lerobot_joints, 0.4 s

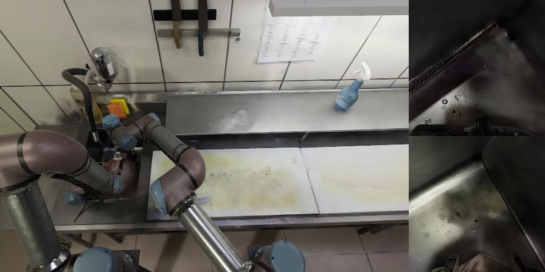R joints 130 -12 27 -99 -89 -108, 575 365 72, -9 -4 -99, -52 -85 8, 62. L joints 98 -54 135 -172 -96 46, 398 461 52, 3 -12 -99, 61 79 -7, 0. Camera -94 -32 1242, 57 -2 -82, -3 -100 0
{"right_j1.pos": 129.8, "right_j2.pos": -11.6, "right_j3.pos": 26.6, "right_j4.pos": -99.3, "right_j5.pos": -88.9, "right_j6.pos": -107.7, "right_grip.pos": 70, "left_j1.pos": 98.2, "left_j2.pos": -53.6, "left_j3.pos": 134.6, "left_j4.pos": -171.7, "left_j5.pos": -96.4, "left_j6.pos": 46.5, "left_grip.pos": 0}

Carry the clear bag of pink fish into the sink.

{"right_j1.pos": 130.4, "right_j2.pos": -9.9, "right_j3.pos": 24.5, "right_j4.pos": -98.3, "right_j5.pos": -89.2, "right_j6.pos": -107.7, "right_grip.pos": 70, "left_j1.pos": 98.4, "left_j2.pos": -51.8, "left_j3.pos": 134.0, "left_j4.pos": -174.4, "left_j5.pos": -97.2, "left_j6.pos": 46.7, "left_grip.pos": 1}
